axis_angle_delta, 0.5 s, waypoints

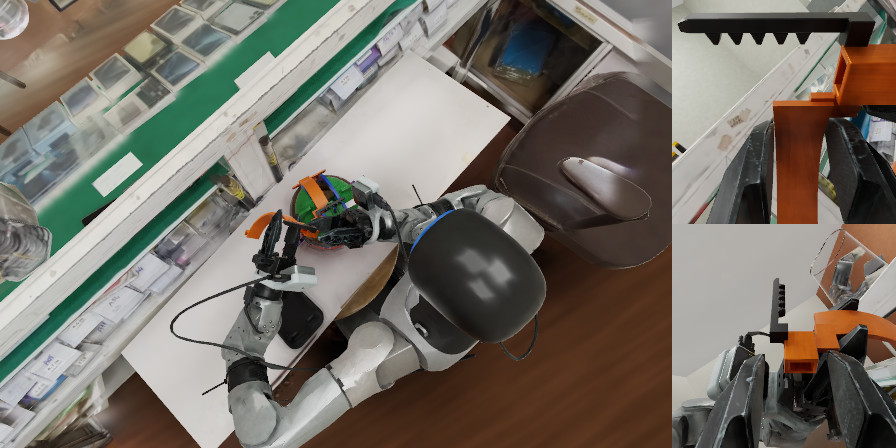R 211 79 272, 38 72 58, 82 3 -57, 33. L 261 101 275, 51 -82 25, -48 -51 -71, 25. Camera 82 155 919, 18 -16 -97, -67 -74 0

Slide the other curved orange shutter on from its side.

right position: 0.1 0.0 0.0; rotation: -0.11 0.46 0.88 0.4; gripper: 0.0
left position: 0.0 0.0 0.0; gripper: 0.0
